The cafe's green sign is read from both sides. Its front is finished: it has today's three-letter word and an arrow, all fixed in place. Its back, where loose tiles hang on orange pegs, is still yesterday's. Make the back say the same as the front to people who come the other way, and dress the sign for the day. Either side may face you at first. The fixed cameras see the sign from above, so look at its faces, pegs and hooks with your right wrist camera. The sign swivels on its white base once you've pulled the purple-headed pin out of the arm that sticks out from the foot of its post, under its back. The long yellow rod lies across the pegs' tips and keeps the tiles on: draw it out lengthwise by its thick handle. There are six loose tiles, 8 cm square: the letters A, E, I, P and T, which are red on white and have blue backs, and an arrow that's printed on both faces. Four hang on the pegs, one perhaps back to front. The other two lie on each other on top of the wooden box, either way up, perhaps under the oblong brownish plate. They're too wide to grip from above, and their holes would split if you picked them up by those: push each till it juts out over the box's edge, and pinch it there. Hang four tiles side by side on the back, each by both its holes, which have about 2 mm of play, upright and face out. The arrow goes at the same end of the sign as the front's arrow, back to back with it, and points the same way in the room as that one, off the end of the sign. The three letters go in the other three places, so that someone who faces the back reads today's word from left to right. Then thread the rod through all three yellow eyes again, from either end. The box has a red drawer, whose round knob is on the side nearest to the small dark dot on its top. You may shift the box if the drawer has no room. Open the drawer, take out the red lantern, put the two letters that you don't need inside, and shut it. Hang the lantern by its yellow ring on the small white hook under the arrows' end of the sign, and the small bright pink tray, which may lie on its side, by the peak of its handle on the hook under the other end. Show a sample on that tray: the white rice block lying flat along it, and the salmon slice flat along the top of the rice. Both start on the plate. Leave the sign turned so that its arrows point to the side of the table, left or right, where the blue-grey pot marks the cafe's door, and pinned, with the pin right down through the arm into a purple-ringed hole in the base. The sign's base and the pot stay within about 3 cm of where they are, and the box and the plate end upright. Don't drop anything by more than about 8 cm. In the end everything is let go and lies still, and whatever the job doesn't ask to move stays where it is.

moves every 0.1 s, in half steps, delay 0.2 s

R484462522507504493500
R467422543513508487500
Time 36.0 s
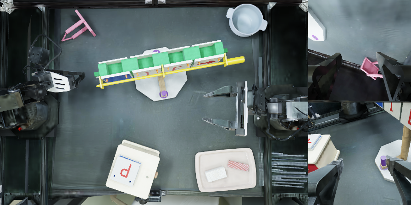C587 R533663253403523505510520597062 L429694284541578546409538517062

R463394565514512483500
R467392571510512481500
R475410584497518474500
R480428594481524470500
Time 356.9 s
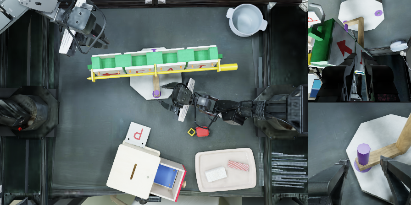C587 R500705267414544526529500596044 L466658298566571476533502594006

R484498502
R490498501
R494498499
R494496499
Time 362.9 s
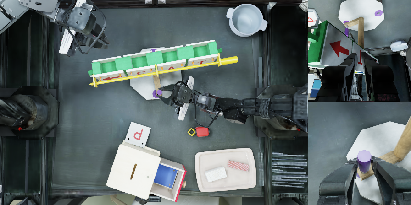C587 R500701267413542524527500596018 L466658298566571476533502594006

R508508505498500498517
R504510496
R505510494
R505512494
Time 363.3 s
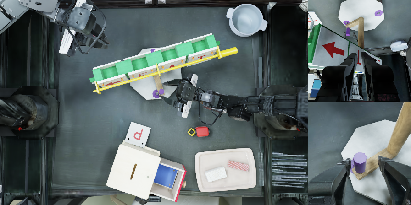C587 R503701269413542525527500596039 L466658298566571476533502594006

R505510494
R505512494
R505512494
R533500487
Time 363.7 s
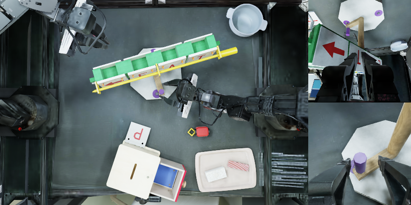C587 R503700269413542524527500596039 L466658298566571476533502594006

R562488480
R579478474
R582478466
R564482460491492487500
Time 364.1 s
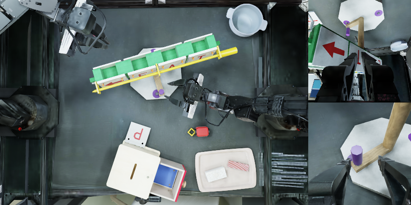C587 R509698269413542525528500596039 L466658298566571476533502594006

R548486459486488480500
R533484457483484472500
R527482457483482468500
R524474460488480465500
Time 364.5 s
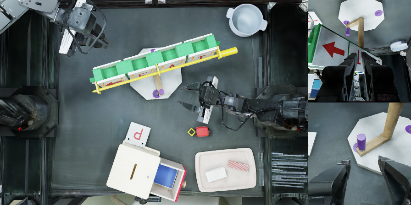C587 R519692263414547520524504597039 L466658298566571476533502594006

R524468464492478463500
R532462467494480461500
R537454472496480461500
R547446477502482460500
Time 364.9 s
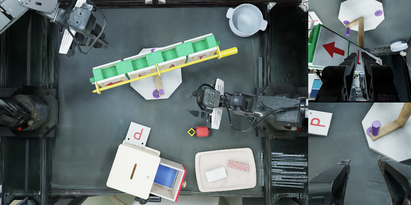C587 R525686256424565505513508599039 L466658298566571476533502594006

R554442479504484458500
R566434481504488458500
R574426480504488460500
R586418481504490460500 L499500470
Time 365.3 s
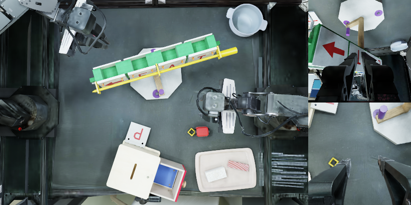C587 R534676253440580499505505600039 L466658298566571476533502594006

R594412482504494462500 L498500441500498500500
R600408484504496464500 L500498422
R602406486503498466500 L498502417500496500500
R604406489503500468500 L504502420500492500500
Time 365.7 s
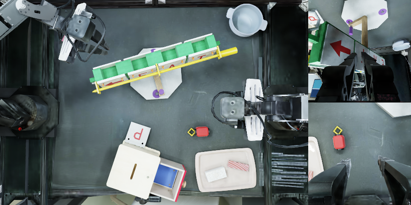C587 R550661250459591498501502600039 L466658292567570476533501594006

R604408491503500472500 L512504423500490500500
R565440493502500480500 L522504420500490502500
R526474497501500488500 L530504421500490502500
R502494498501500492500 L538504427500488500500
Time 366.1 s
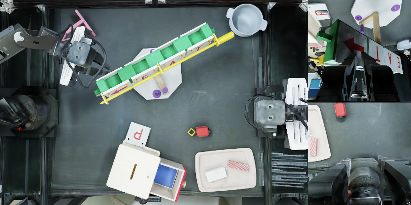C587 R569645248473596500501500600039 L467657278568570480527501596005

R494498497 L545504432502486500500
R492500497 L553504439502484500500
R492500497 L558506442502484500500
R492500497 L569504453504482500500
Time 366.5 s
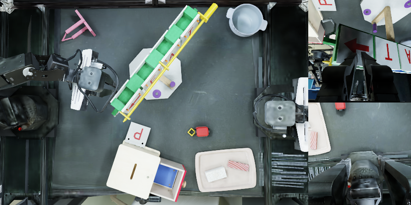C587 R571643248475597500501500600039 L473657265569571485518503598005

R492500497 L578500462506482501500
R492500497 L585496471506480499500
R492502497 L587496477506480499500
R492502497 L590496485506480499500
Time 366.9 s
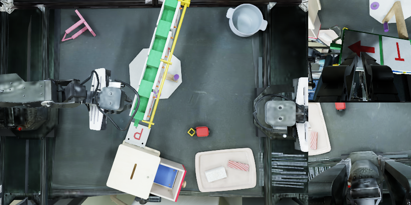C587 R571643248475597500501500600039 L484658255569572494505504600005

R492502497 L593496492506480499500
R492502497 L594496504506480499500
R492502497 L593494512506480497500
R494502497 L588494521504480498500
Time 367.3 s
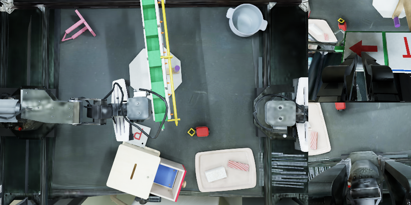C587 R571643248475597500501500600039 L498659252569572504491503600005

R494500499 L588496527504480498500
R494500497 L584494539504482498500
R494502497 L580494546504484498500
R496502500 L574492558504486496500
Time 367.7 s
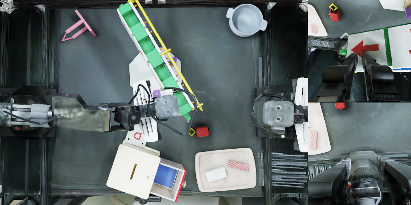C587 R571643248476597500501500600039 L512659254568573512480502598005

R496502500 L569492571504484496500
L562490583502486496500
R496502500 L557490590502488496500
L545490589502490498500
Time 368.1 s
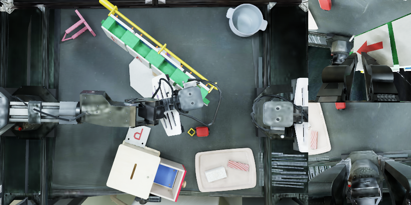C587 R571643248476597500501500600039 L524660260566573517473502596005

L535492588504492498500
R496502500 L523492573504492498500
R496502500 L516490560502494496500
L509490549
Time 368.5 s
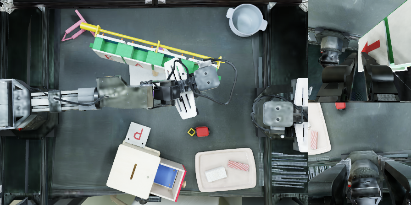C587 R571643248477597500501500600039 L532660271566573520470502595005

L508488543
L508488543
L508490541
L504490535
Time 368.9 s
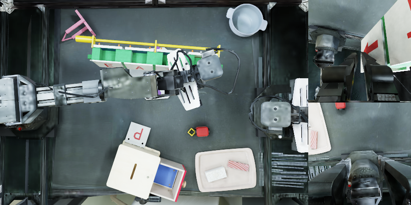C587 R570643248477597500501500600039 L533660275566573520469502595005

L503488528
L502488524
L502488522
L502488520
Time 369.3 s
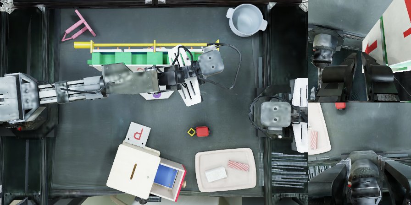C587 R570643248478597500501500600039 L534660278566573520469502595005

L502488520
L502488520
L502488520
L502488520
L502490518
L500494516
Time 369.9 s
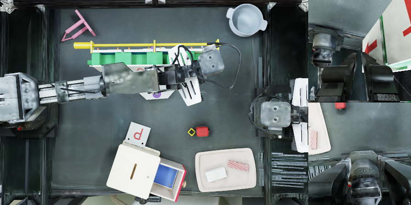C587 R570643248478597500501500600039 L534660278566572520468502595005

L501496508
L500498504
hold
hold
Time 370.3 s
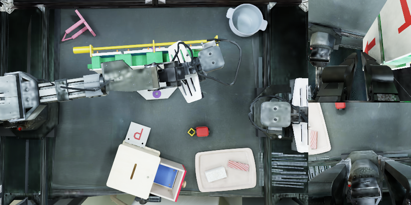C587 R570643248478597500501500600039 L534659280566572521468502595005

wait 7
L501480486
L501462472
R475540487498496480505 L496434463500502502500
R448580475498494460505 L489418453502504504500
R433608465497492449508 L452438437503508514500
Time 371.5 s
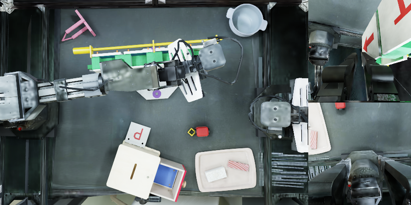C587 R570643248478597500501500600039 L534657281566572523467501594005

R435620463499492450506 L419466429505512525500
R439624464501494456508 L395478427507514527500
R441624464502494462505 L385484426509516527500
R444622462501494468505 L383488428509518527500
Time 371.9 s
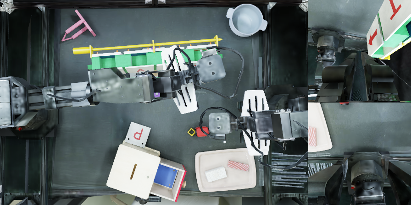C587 R558661242506600499497501600049 L525648272559578522471495595005

R444618462503496474500 L383494430509518527500
R442616462502496482500 L382496432507518525500
R440616462501496486500 L382500432507520525500
R459600472501496492500 L382502434506522523500
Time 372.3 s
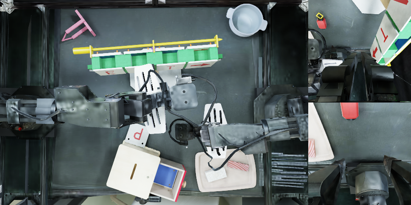C587 R547684236527596501494500600055 L506646261548585522482486597005

R478584480 L382502436504522523500
R493544489 L380506437502522522500
R500514496 L380508439502524520500
R506498499 L380510439500526520500
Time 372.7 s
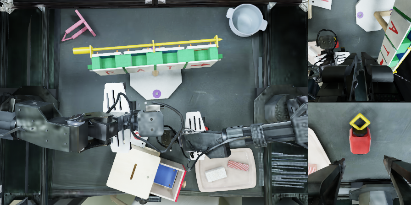C587 R540702231532595503492500600055 L486644251539590519496481598005

R508494501 L379512441498526520500
R508494501 L379514443496528518500
R508492501 L379518443496530518500
R508492501 L381520443494532516500
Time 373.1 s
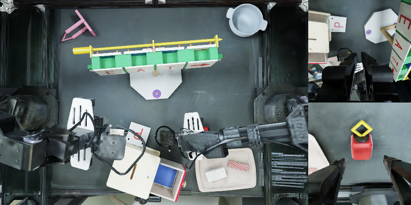C587 R539704231532595503492500600055 L465644242533593514512481597005

R508492501 L381520445494534517500
R508492501 L381522447490536517500
R508492501 L381522447486538515500
R508494501 L381524449484538514500
